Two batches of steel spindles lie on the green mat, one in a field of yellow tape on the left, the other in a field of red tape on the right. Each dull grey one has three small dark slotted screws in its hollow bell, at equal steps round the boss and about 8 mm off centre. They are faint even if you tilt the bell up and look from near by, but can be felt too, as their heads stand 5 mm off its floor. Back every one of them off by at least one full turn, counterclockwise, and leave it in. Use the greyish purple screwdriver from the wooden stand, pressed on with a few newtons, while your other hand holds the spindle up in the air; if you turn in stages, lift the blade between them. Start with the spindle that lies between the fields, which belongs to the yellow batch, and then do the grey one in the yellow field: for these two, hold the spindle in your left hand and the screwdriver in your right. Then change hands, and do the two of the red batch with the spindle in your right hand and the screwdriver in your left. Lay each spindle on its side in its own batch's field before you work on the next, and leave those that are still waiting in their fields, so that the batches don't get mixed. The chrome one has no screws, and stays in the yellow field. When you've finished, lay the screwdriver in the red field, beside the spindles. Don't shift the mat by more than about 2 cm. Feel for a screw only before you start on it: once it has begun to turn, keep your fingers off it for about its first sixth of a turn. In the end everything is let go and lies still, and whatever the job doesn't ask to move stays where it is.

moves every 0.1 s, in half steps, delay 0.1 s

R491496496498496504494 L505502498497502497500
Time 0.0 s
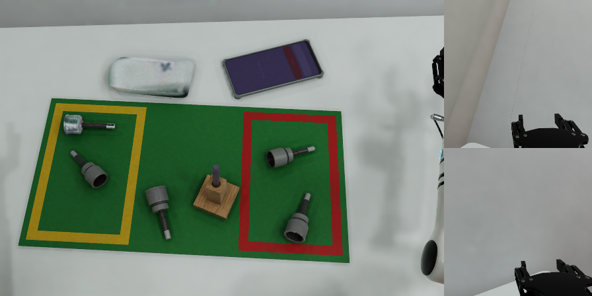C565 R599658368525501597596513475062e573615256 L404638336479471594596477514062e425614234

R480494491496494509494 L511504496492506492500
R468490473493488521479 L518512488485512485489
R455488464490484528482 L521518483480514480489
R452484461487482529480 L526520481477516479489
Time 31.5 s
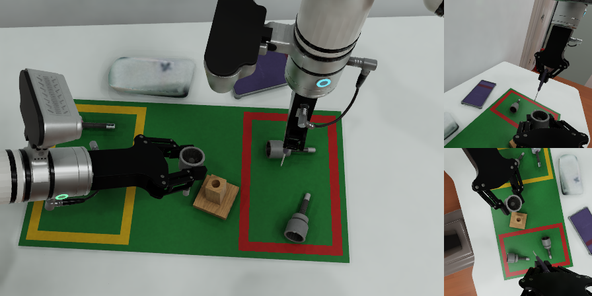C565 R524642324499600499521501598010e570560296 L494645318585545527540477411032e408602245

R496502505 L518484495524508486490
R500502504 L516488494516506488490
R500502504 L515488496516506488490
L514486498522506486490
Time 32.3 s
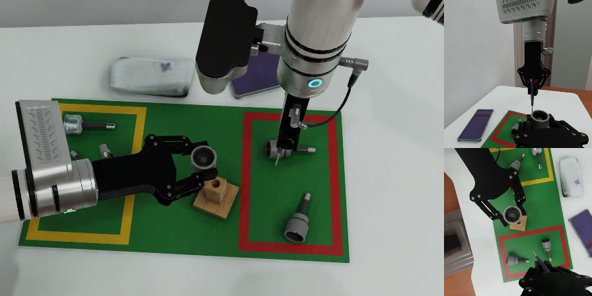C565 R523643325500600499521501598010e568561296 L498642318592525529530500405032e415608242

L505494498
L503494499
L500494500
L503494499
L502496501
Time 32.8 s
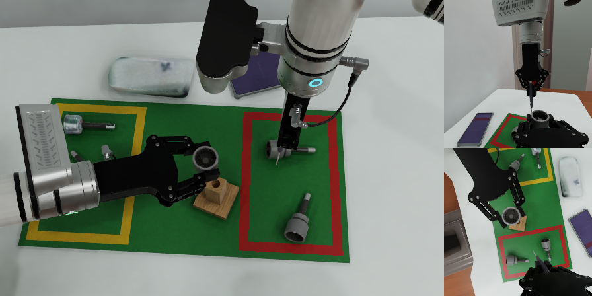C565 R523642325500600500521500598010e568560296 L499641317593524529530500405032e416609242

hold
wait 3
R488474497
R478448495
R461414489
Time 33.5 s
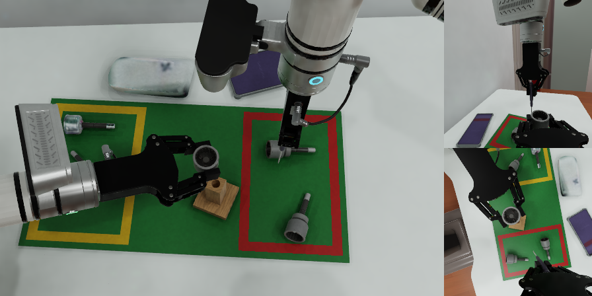C565 R522638325501600501521499598010e566557297 L499641318593523529530500405032e416609242

R453394483
R445388482
R443390481
R436426476
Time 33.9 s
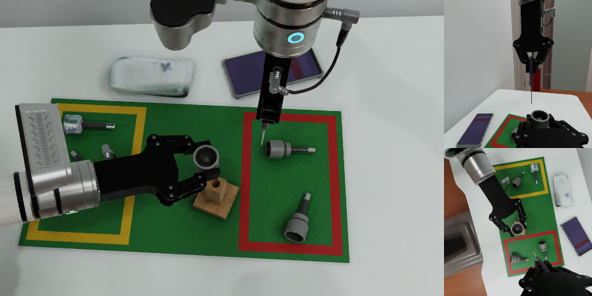C565 R513618323501600500522500598010e558548296 L499641318593523529530500405032e416609242

R436462476
R444484473
R455488478
R461498480
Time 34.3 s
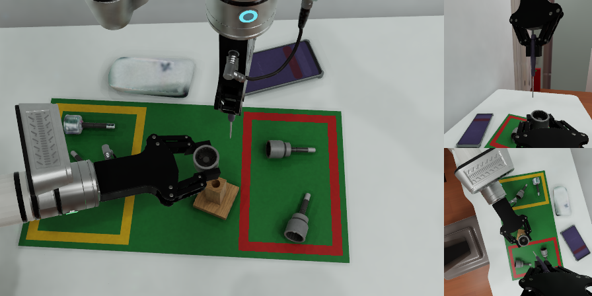C565 R504612320500600501522499598010e549543295 L499641318593523529530500405032e416609242

R467504481
R474506484
R480506487
R481506489
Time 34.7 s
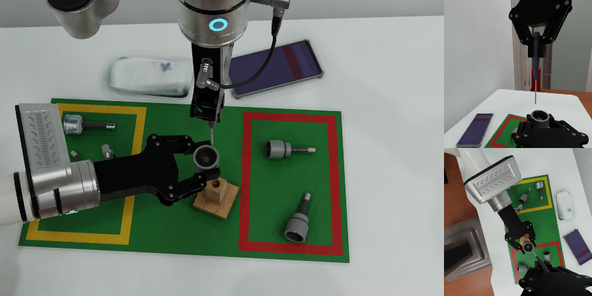C565 R499613319500600501521499598010e545543294 L499641318593523529530500405032e416609242

R486510492
R492512492
R496516494
R498512495
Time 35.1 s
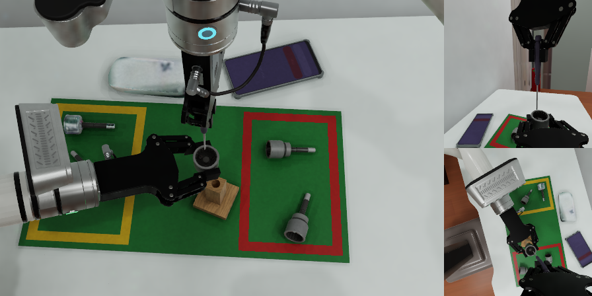C565 R498615318500600500521500598010e544543294 L499641318593523529530500405032e416609242

R498506495
hold
hold
hold
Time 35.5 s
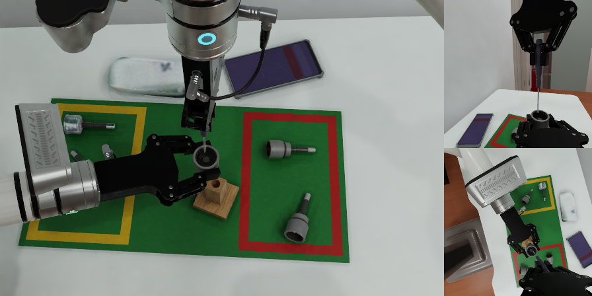C565 R497615317500600500521500598010e544544294 L499641318593523529530500405032e416609242

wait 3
R499508497
R499516497
R499516497
R495508502
R489502504
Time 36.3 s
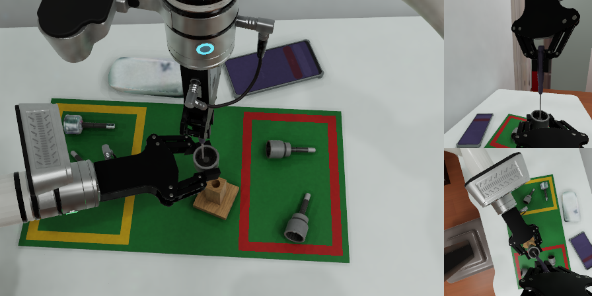C565 R497618317500600499521501598010e544545294 L499641318593523529530500405032e416609242

R487500505
R485500504
R491500505
R497498503
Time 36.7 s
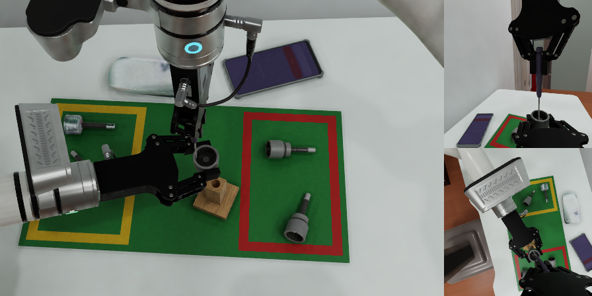C565 R495618317500600499521501598010e541545293 L499641318593523530530500405032e416609242

R497498503
R497498503
hold
hold
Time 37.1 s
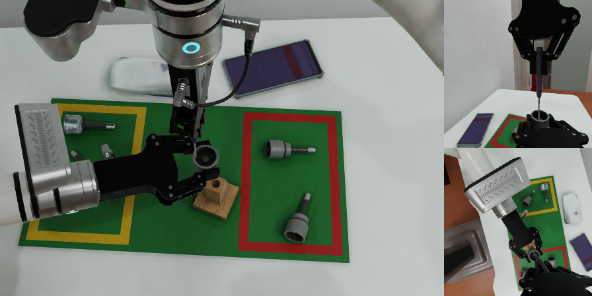C565 R495618317500600499521501598010e541545293 L499641318593523530530500405032e416609242

hold
R505496504
R508496506
R508496506
R506502501
R505508498
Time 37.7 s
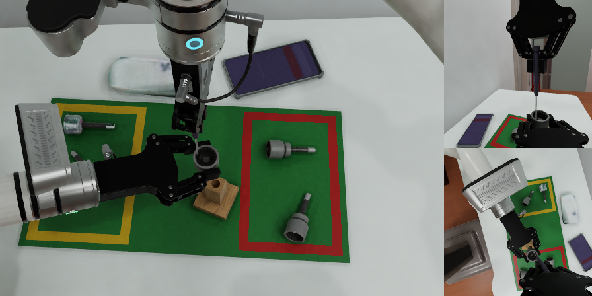C565 R495618318500600500521500598010e542545294 L499641318593523529530500405032e416609242

R504510500
R506510501
R504508500
R504506500
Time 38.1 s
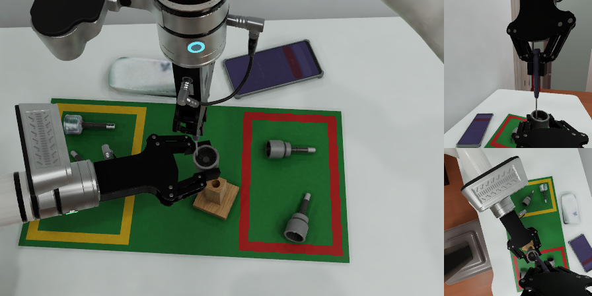C565 R495619318499600500521500598010e542546294 L499641318593523529530500405032e416609242

R504502500
R504502500
R504502500
R504502500
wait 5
R503500499
R505500498
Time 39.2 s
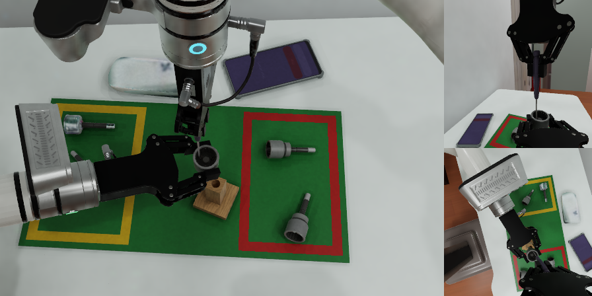C565 R496619318500600500521500598010e542546294 L499641318593523529530500405032e416609242

R504500500
hold
R500502500
R500504500
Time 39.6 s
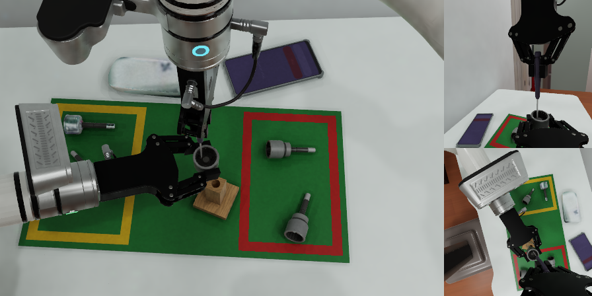C565 R496620318500600500521500598010e543546294 L499641318593523529530500405032e416609242

R499506502
R499506502
R499504502
hold
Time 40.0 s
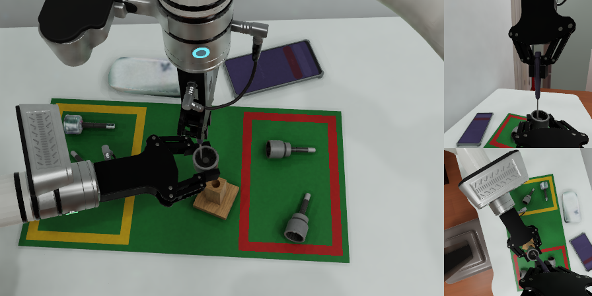C565 R496620318500600500521501598010e543547294 L499642318593524529530500405032e416609242

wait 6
R499502502500458500491
R499502502500418500491
R499502502500408500491
R500502500500408500491
R498502499500408500491
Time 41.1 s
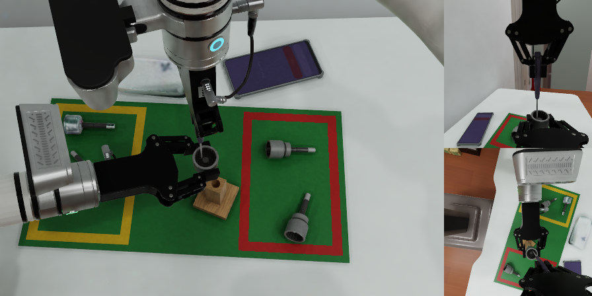C565 R496620319500600500456500590010e542547294 L499642318593524530530500405032e416609242

R498502499500408500491
R499502497500408500491
R497502497500406500491
R497502497498406499491
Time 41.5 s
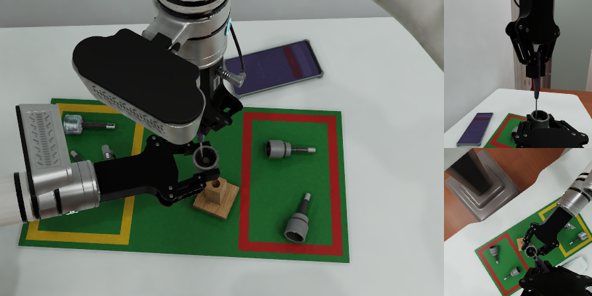C565 R496620319499600501408499539010e541547294 L499642318593524529530500405032e416609242

R497502497498408499491
R498502495498408499491
R500502496498406499491
R501502494498406499491
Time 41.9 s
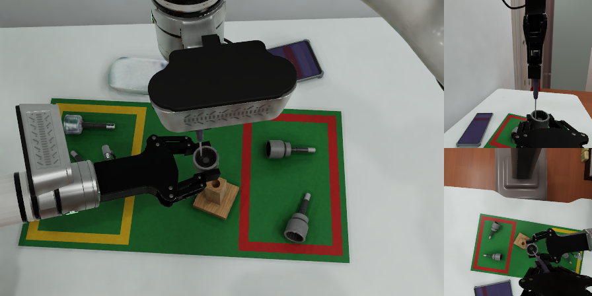C565 R495620319499600501405499469010e540546293 L499641318593524529530500405032e416609242

R501502494499408497491
R501504494499408497491
R502504495499406497491
R502504495499406497491
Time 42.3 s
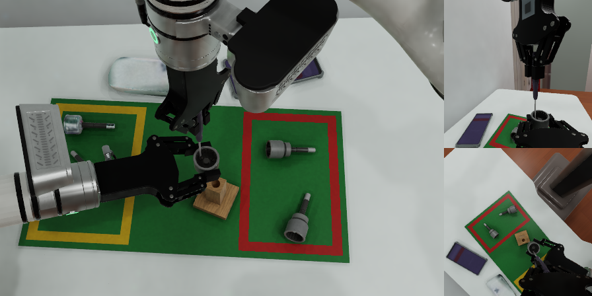C565 R495620319499600500449500414010e539546293 L499641317593523529530500405032e416609242

R504504495499408497491
R504504495499408497491
R506504496501406498491
R506502496501406498491
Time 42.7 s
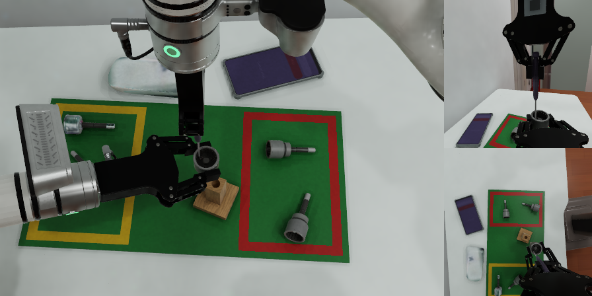C565 R494620318499600501518501402010e539546293 L499641317593523529530500405032e416609242

R507502499499408497491
R507504499499408497491
R509504500501408498491
R509502500501408498491
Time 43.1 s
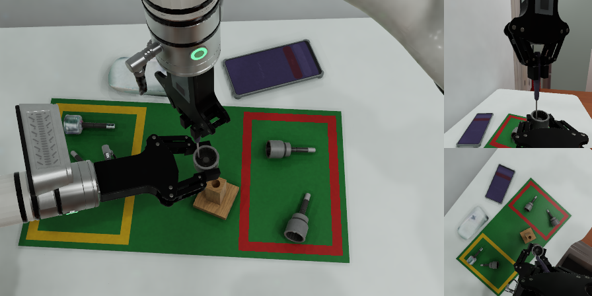C565 R494620318499600500578501437010e540546293 L499641318593523529530500405032e416609242

R508502501501408498491
R507502503501408498491
R507502503501408498491
R507502503500408500491
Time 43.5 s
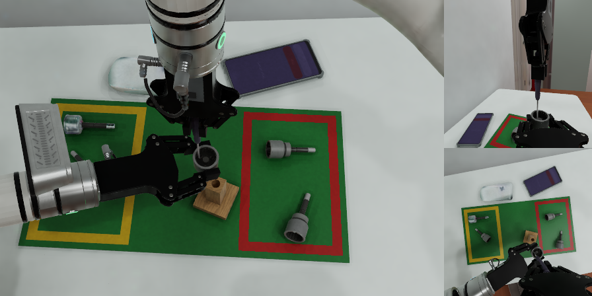C565 R495620317500600500600500503010e541546294 L499641318593523530530500405032e416609242

R506504505500408500491
R505502504500408500491
R505502504501408498491
R503502503500408500491
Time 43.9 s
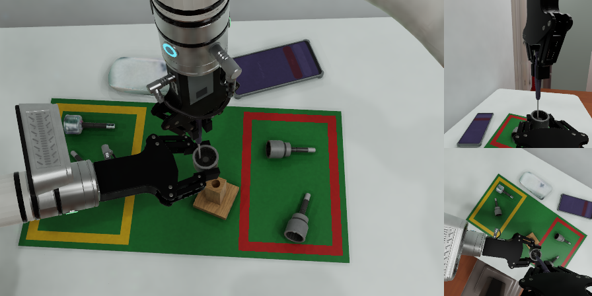C565 R496620317500600500573500568010e542547294 L499641318593524530530500405032e416609242

R503502503500408500491
R500502504500410500491
R500502504500408500491
R499502502500408500491
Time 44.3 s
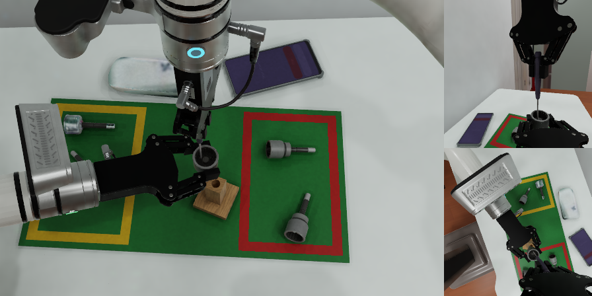C565 R496620318500600500511500599010e542547294 L499641318593524530530500405032e416609242

R499502502499408502491
R497502501499408502491
R497502501500408500491
R496502498500408500491
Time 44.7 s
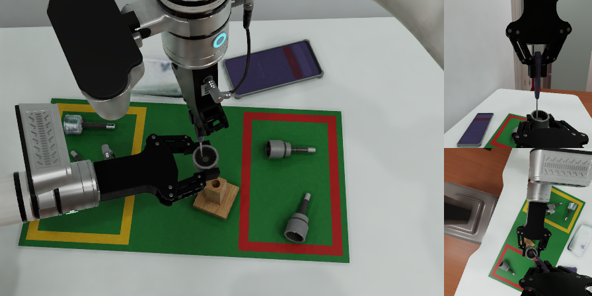C565 R496620319500600500443500582010e542547294 L499641318593523530530500405032e416609242

R496502498500408500491
R496502498499448502491
R497502497497488501491
R497502497
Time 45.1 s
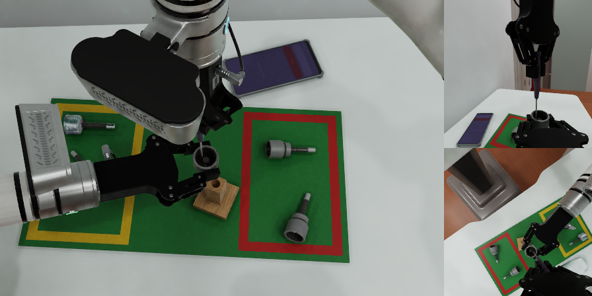C565 R496620319500600501415500553010e541547294 L499641318593523529530500405032e416609242

R497502497
R497502497
R497502497
R497502497
R497502497
R497490497
R497478497
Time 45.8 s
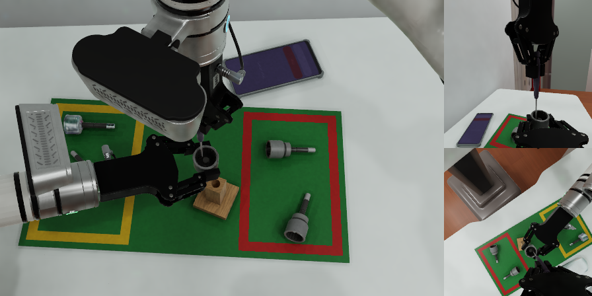C565 R496619319500600500415500553010e541546294 L499641318593523529530500405032e416609242

R499482493
R500492491 L496508498
R501498487499514502491 L496510500
R502498486499530502491 L497508501
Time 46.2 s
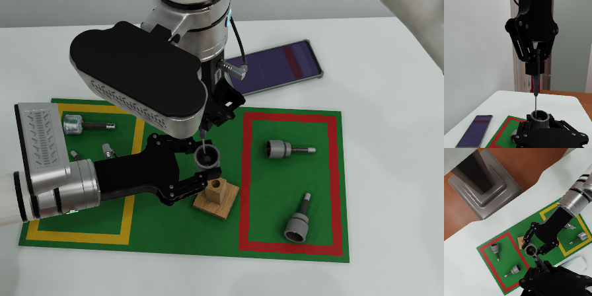C565 R497618319501600501418500557010e541545294 L499640317593522529530500405032e416609242

R499498488498564504491 L497506501
R497498492498594504491 L497504501
R496498494498604504491
R494498493499604502491
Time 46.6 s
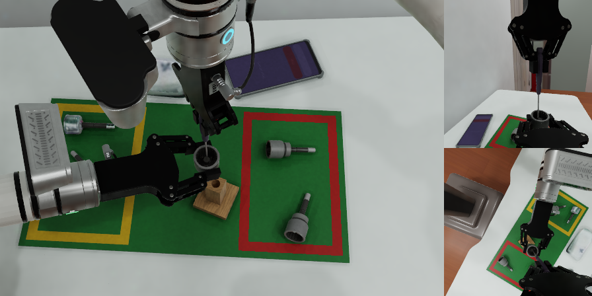C565 R498618318501600501468499595010e544546294 L499641317593523529530500405032e416609242

R496498494499602502491
R496498494499602502491
R495496496498602504491
R495498496498602504491
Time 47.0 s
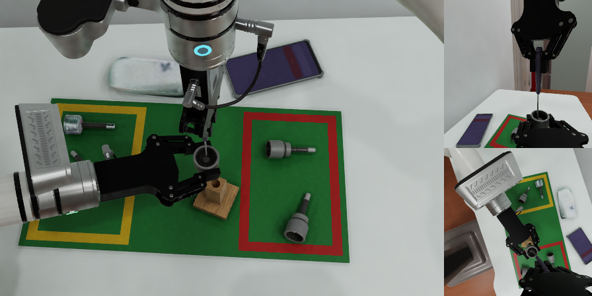C565 R498618318501600501545499589010e544545294 L499641317593523529530500405032e416609242

R496498494499604502491
R497498492497604501491
R495498491497602501491
R492498492499602502491
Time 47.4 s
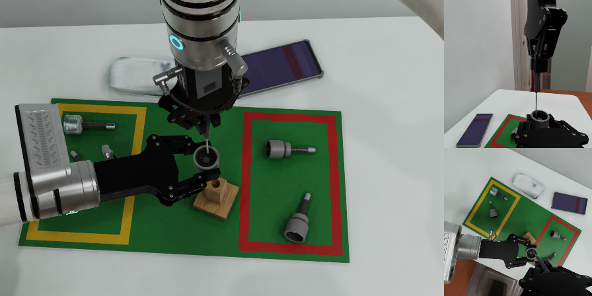C565 R498618318501600501596499530010e544545294 L499641317593523529530500405032e416609242

R493498490499602502491
R493498490497602501491
R495500491497602503491
R493500490498604504491
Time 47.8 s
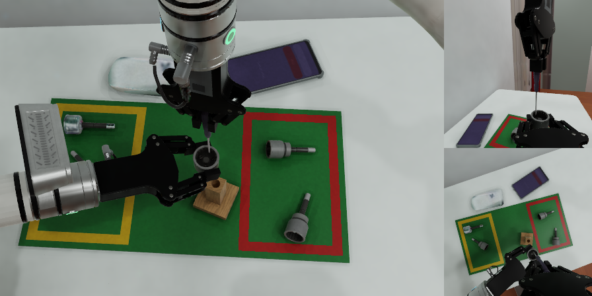C565 R497617318501600501588500453010e543544294 L499641317593523529530500405032e416609242

R495500491499602502491
R494498493497602501491
R493498490497604501491
R493498490499604502491
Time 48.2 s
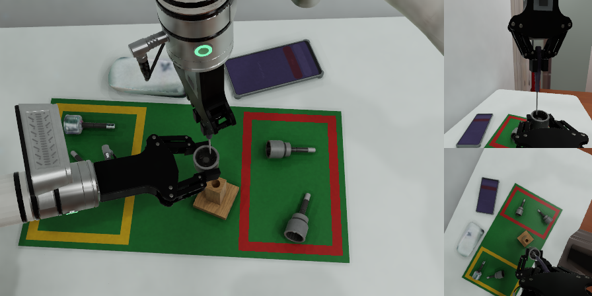C565 R498617318501600501527501404010e542544293 L499641317593523529530500405032e416609242

R493500490498602504491
R495498491498602504491
R496498494497602503491
R494498493497602501491
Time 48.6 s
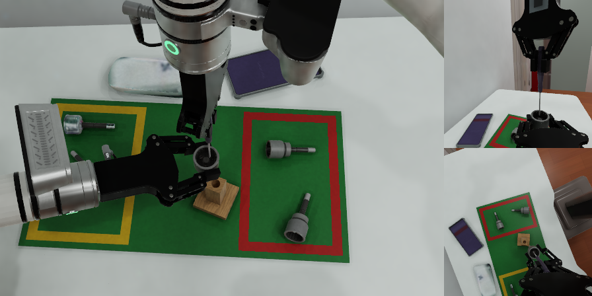C565 R498618317501600501451501413010e542544293 L499641317593523529530500405032e416609242

R494498495499604502491
R491498491499602502491
R493502490498558504491
R494506489498512504491
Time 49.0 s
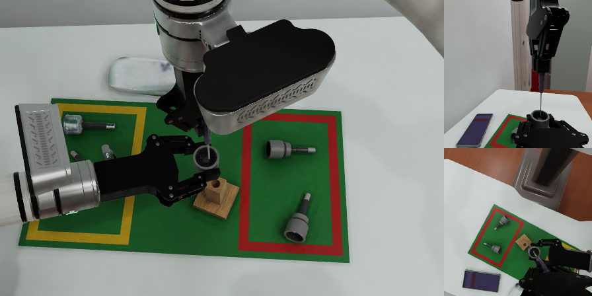C565 R497618317501600501408501461010e542544293 L499641317593523529530500405032e416609242

R496508489
R495508491
R496504494
R496502494
